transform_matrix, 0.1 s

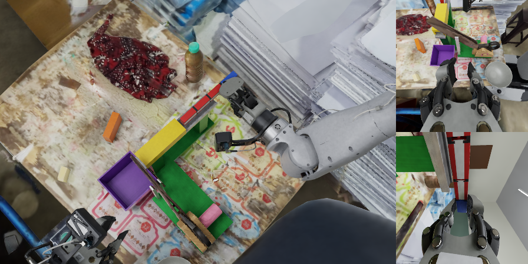R 476 -289 144, 100 8 -1, 1 0 100, 24. L 364 107 176, 11 -84 -53, -99 -13 -1, 24. Camera 205 23 998, 25 -21 -95, -64 -77 0
right matrix: -0.076 0.006 0.997 0.476 0.997 -0.003 0.076 -0.289 0.004 1.000 -0.006 0.144; gripper: 0.024
left matrix: 0.063 -0.992 0.113 0.364 -0.527 -0.129 -0.840 0.107 0.848 -0.007 -0.530 0.176; gripper: 0.024

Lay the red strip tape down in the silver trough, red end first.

right matrix: -0.078 0.006 0.997 0.476 0.997 -0.005 0.078 -0.290 0.005 1.000 -0.005 0.136; gripper: 0.000
left matrix: 0.063 -0.992 0.113 0.365 -0.527 -0.129 -0.840 0.107 0.848 -0.006 -0.530 0.177; gripper: 0.025
